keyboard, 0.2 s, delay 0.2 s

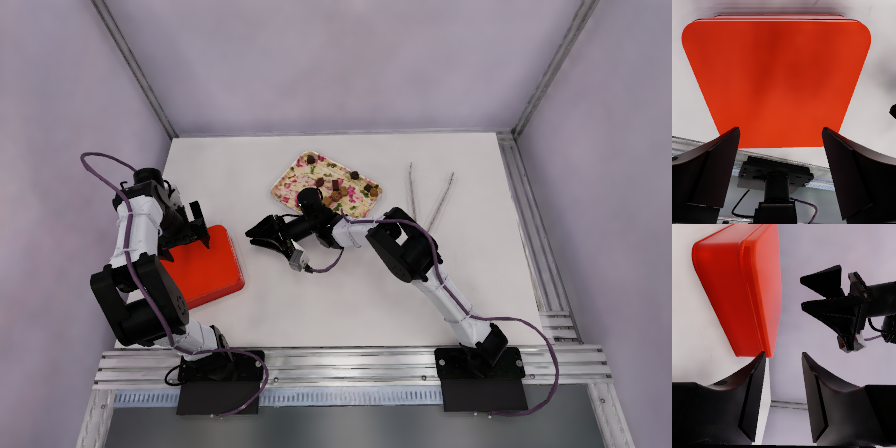R -233 870 459, -88 8 -46, -9 -100 0, 40. L -385 840 416, -5 98 19, 92 -2 38, 88. Camera 966, -2 87 50, 100 2 0

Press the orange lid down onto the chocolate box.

R> a1 s1
